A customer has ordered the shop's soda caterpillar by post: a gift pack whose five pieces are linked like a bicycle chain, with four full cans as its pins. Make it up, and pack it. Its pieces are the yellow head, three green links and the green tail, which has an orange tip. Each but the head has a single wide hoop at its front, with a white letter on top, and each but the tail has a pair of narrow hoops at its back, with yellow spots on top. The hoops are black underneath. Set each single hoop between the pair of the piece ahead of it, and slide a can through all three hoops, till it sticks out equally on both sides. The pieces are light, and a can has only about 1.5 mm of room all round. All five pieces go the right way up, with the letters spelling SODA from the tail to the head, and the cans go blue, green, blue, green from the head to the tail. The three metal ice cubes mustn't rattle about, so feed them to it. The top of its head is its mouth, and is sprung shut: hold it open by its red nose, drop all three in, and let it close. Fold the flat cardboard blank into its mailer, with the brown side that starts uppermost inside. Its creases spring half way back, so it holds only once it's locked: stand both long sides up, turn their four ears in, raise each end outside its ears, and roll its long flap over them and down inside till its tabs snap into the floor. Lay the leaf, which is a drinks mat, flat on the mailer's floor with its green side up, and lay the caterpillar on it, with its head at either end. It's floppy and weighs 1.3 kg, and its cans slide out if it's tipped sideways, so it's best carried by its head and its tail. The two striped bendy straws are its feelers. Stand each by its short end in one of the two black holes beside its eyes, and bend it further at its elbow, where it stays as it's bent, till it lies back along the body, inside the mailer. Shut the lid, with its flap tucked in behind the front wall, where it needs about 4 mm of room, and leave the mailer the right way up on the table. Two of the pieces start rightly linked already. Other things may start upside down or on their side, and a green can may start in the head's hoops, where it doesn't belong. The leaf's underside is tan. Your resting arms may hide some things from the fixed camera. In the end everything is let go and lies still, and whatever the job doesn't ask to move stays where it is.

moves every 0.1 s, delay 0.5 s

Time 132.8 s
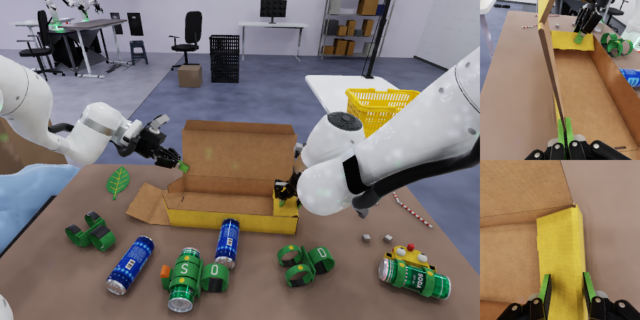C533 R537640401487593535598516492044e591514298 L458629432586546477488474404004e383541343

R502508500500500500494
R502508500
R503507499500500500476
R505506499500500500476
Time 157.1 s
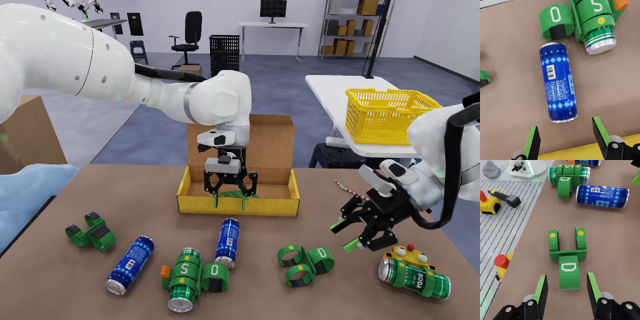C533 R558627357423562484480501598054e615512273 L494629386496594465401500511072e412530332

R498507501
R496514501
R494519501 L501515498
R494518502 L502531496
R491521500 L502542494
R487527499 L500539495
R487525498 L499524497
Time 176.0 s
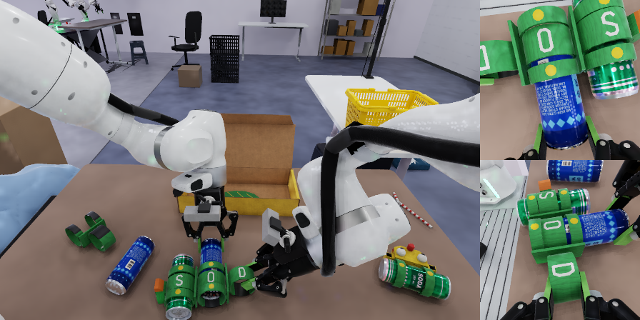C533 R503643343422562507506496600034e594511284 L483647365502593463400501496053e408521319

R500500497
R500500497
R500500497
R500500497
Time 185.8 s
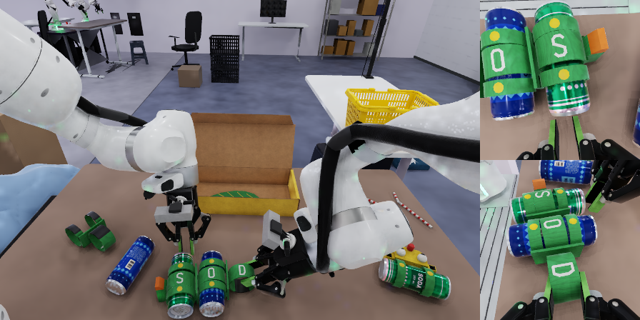C533 R503643346422561513508490599034e594512284 L467646363505592462401501487024e406516308

R500500502 L500500495
R500500502 L500499495
R500500502 L501500494
L501500494
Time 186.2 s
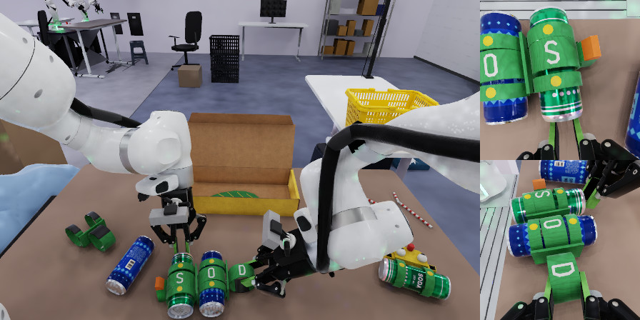C533 R503643346422561513508490599034e594512284 L465645361506593463401500486024e407515304

L500500497
hold
hold
hold
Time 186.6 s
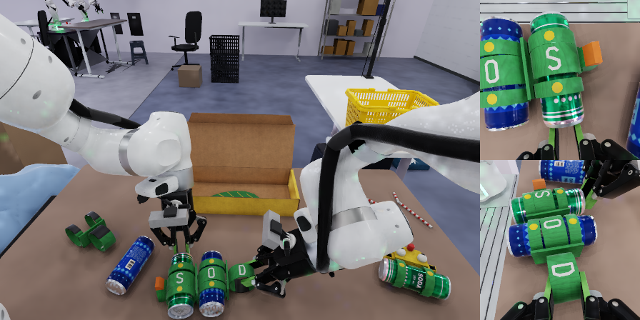C533 R503643346422561513508490599034e594512284 L465645359506593463401500485024e408514302

hold
hold
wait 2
R500500502500500500514 L499491506
R500500502500500500514 L498482514
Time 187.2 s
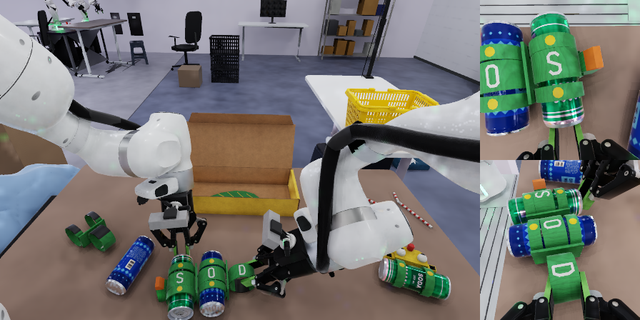C533 R503643346422561513508490599034e594512284 L465645358506593463401500486024e408514301

R500500501500500500514 L477475520504494511500
R499499499500499501508 L457475520509489523500
R497498498 L443480516514486528540
R498499498 L443483514516483527540
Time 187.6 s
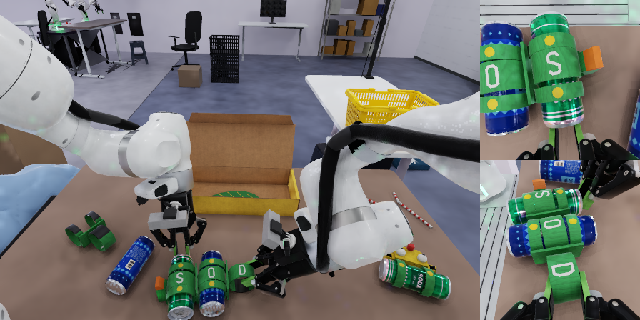C533 R503643346422561513508490599034e594512284 L465645359506593464401501486024e408514300

R504488497 L438491514517482521540
R509476496 L439493516518483516540
R512463504489504506500 L439493516519482509540
R511461511477508512500 L440493515519482505531
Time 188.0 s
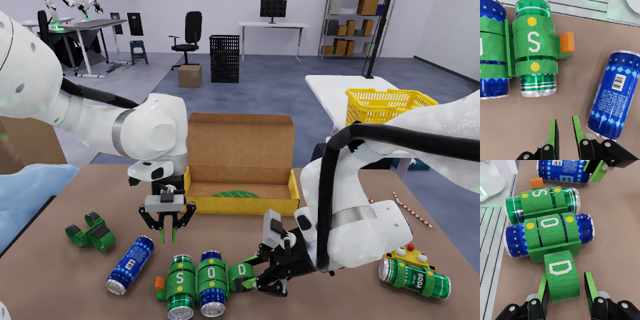C533 R504643347422561513509491599048e594512284 L453636366490595472405483474025e409513294

R508469519468508516506 L440492516519482498520e502504467
R504475520463508517506 L442492515519481494511e498504472
R499477522461507516505 L451493513516484491500
R498477524461506515500 L460494510513488492500
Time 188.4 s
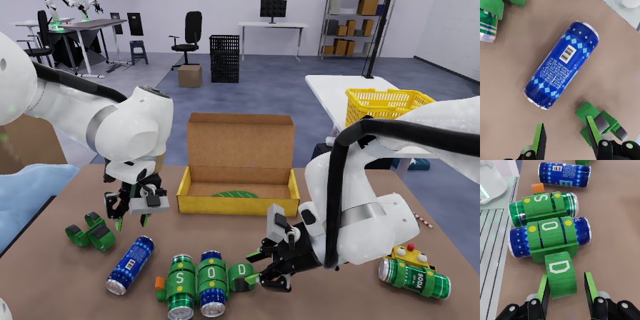C533 R506637347421560512510494599048e598511282 L428631372469594490424469443062e413513279

R498476525461505514500 L481496506506494495500
R499475525460504513500 L494499502
R498475527460503511500 L505500501
R497474528460502510500 L503500501
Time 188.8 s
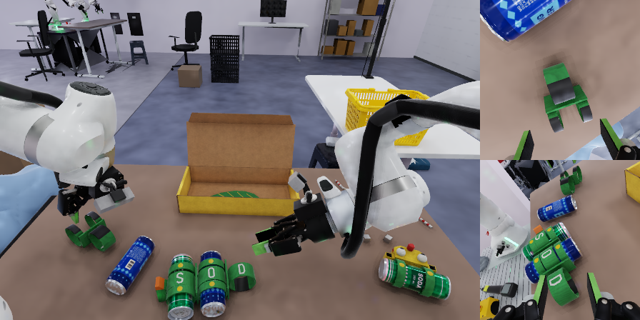C533 R509623356409541498521551584055e603511284 L401627379473596509445493417087e415515266

R497473528460502508500
R498472529461501508500
R498472530461500507500
R498472531461500506500
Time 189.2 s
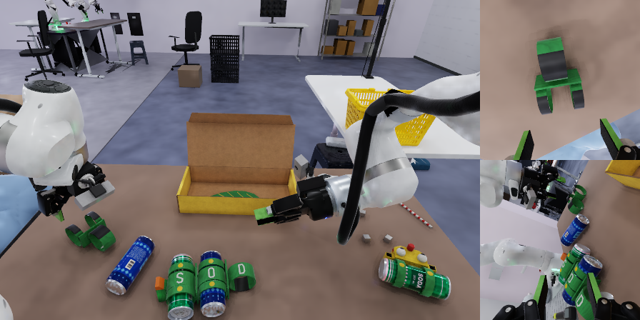C533 R509615366403521489514588544055e597513296 L396626381477596513449500414087e415515263

R498472531462499505500
R497470530463498505500
R498475526469498504500
R497480522475498503500
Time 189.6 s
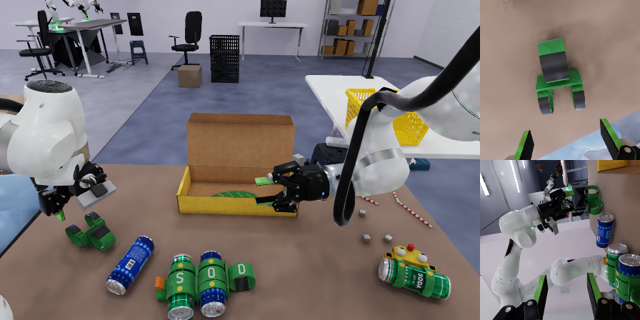C533 R510604380401499486502598478055e592518309 L396626381477596513449500414087e415515264

R497487509487499502500
R497493502497499502500
R497498497
R497497498
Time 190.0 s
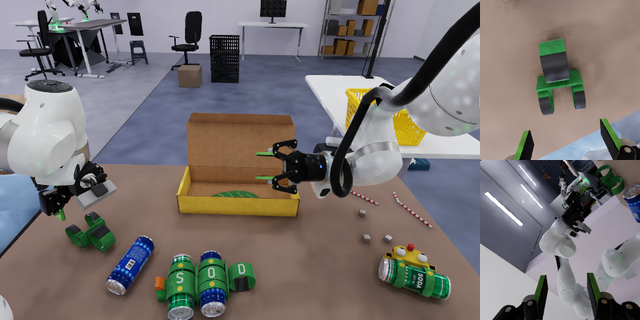C533 R510594393402487489498573431055e590522315 L396626381477597513449499414087e415515264

R497496499
R497496499
R497497498
R497497498
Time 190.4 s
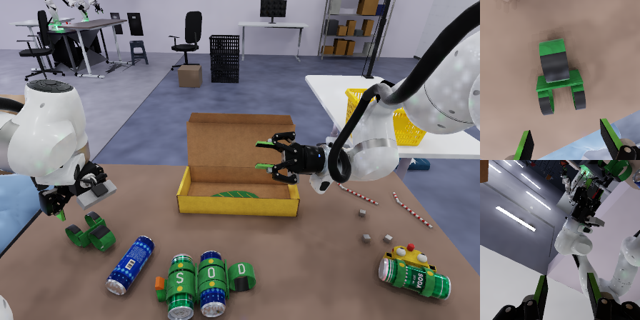C533 R510592396402484489498564423055e590523317 L396626381477597513449499414087e415515264

R498497499
R500498499
hold
hold
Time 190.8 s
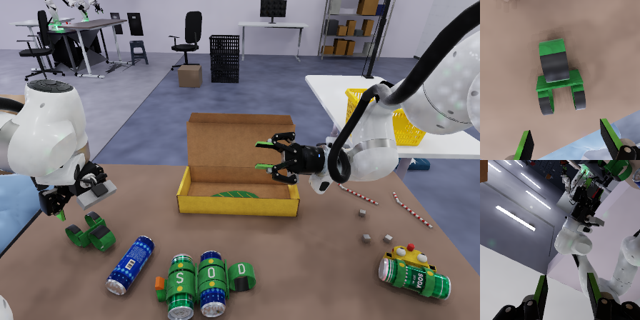C533 R510592396402484489498564423055e589523317 L396626381477596513449499414087e415515264

hold
hold
L500508499
L501516498
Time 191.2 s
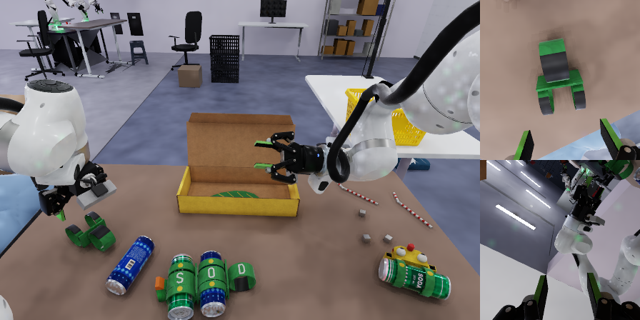C533 R510591396402483489498564423055e589523317 L396626381477596513449499414087e415515264

L502521499
L501520500
L498523501
L496530502
L496527503
L497518503
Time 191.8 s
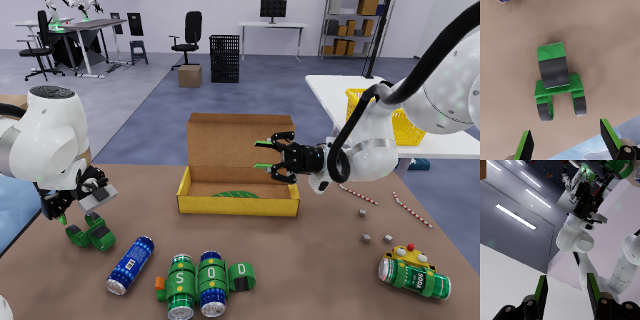C533 R510591396402483489498564423055e590523317 L397630380477597512449499414087e414514266

L498507502
L499505501
L499503500
L499501500
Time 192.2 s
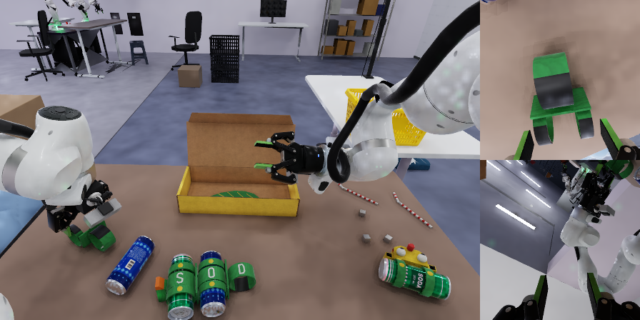C533 R510591396402483489498564423055e590523317 L396641380477597512449499414087e413513273

L499499500501499500460
L499499500501499500460
L499500500501500500460
L499500499500500500460
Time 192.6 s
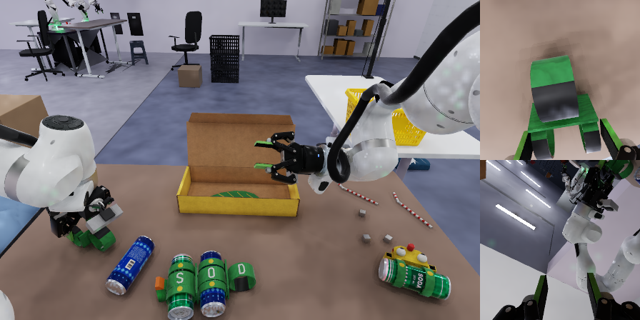C533 R510591396402483489498564423055e590523317 L396644381477597512449499414087e412512278

L499500500500500500460
L499500500500500500460
L500489500
L500477500
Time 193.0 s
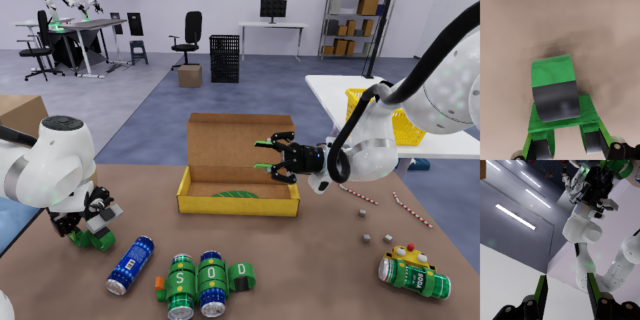C533 R510591396402483489498564423055e590523317 L396644381477597513450500413074e412512278

L517462503503499495490
L535457506506498489490
L551463510509498484490
L553470512509498482490
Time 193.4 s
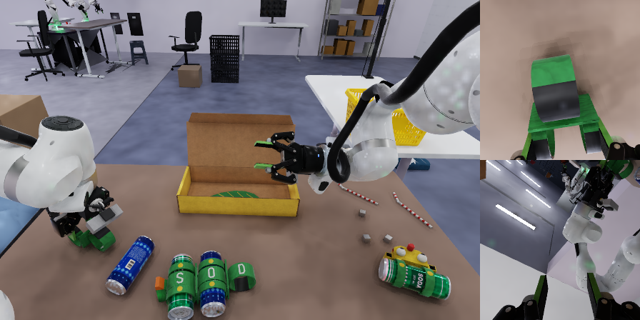C533 R510591396402483489498564423055e590523317 L396644381477597513450500413074e412513277

L556475513509498481490
L556474514510497480490
L556473514510497480490e480499495
L556474513509498480490e479498501
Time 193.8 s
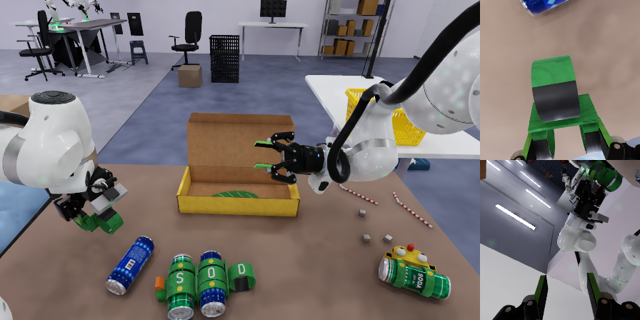C533 R510591396402483489498564423055e590523317 L405629384486597519453510412074e413514266

L556474514509498480490
L556474516509498480490
L556475515508498480490
L555474516508498480490
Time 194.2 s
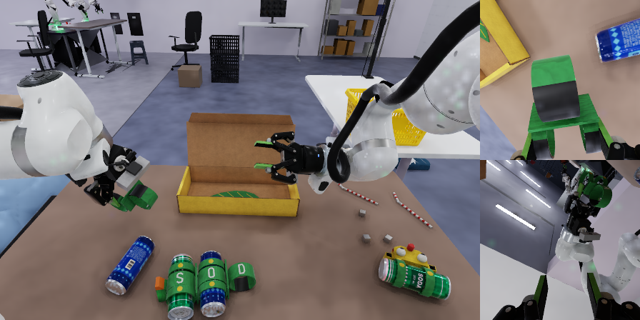C533 R510591396402483489498564423055e590523317 L432617390515593534465537414074e406514261

L556475516508498481490
L553478514508498482490
L531488509505499489490
L520497507502499496490
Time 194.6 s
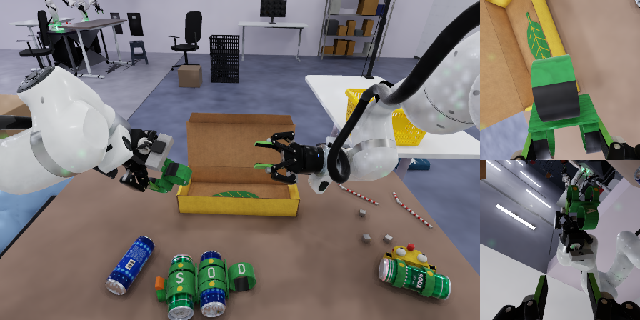C533 R510591396402483489498564423055e590523317 L455606396539581544481554418074e400513265

L519503504
L517501502
L506501502
L495499501
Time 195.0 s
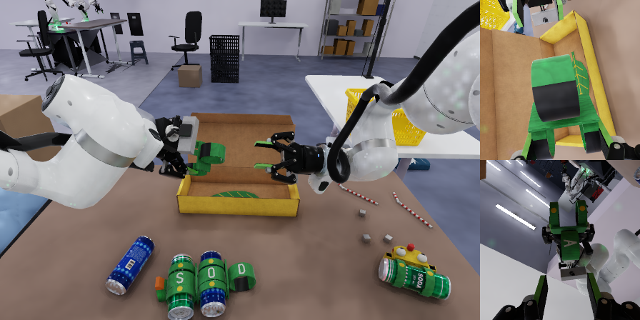C533 R510591396402483489498564423055e590523317 L477597401555565552497564423074e399511275

L498498499
L499499499
L499499499
L498499499
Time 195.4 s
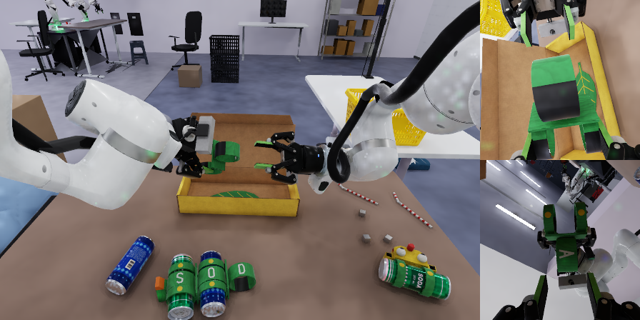C533 R510591396402483489498564423055e590523317 L482598402555565552497564423074e401511280

L498499499
L499499499
L499498499
L499498499
L499498499
L498499500
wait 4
R486498499500500499500
R472496499499500498500
R462494498
R465494499
R478496500
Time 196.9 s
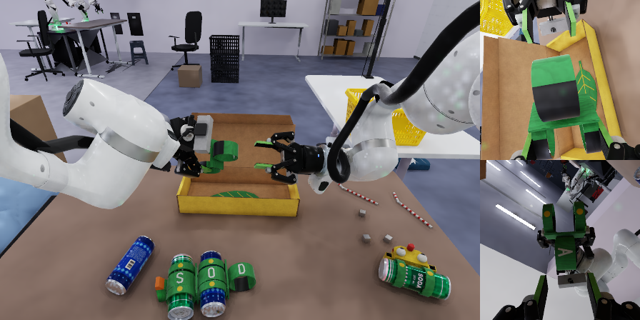C533 R510591396402483489498564423055e589523317 L481598402555565552497564423074e401511280

R485497501
R491499501
R493499501
R497500501
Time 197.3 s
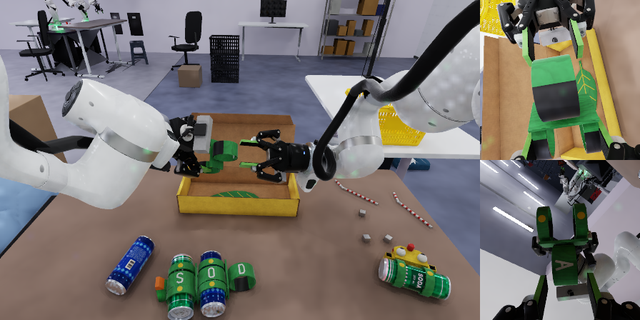C533 R498589394402485488499564423055e587522315 L481598402555565552497564423074e401511280

R499500502
R499500502500500500460
R499500502500500500460
R499500502500500500460
